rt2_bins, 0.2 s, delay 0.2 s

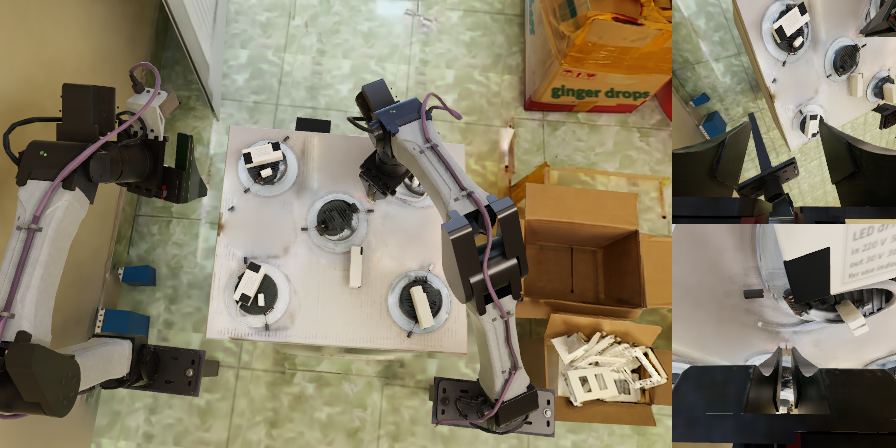R 364 -69 24, -2 -3 -100, -62 -79 3, 11. L 293 250 187, 38 -42 -82, -24 -91 35, 85. Camera 31 -28 1037, 25 3 -97, 11 -99 0

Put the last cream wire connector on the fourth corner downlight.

0 113 116 133 128 127 121 255 128 128 128 128 128 128 6
